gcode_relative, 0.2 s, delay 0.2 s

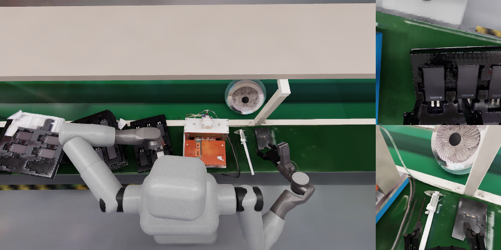R 263 -438 153, 76 32 -57, 38 -93 -1, 70. L 265 123 74, 0 1 -100, -25 97 1, 67. Camera -7 -34 1206, 36 1 -93, 0 -100 -1

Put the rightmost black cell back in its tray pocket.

T2 G91 G1 X-2.6 Y7.3 Z8.8 A0.0 B0.0 C0.0 S70.2
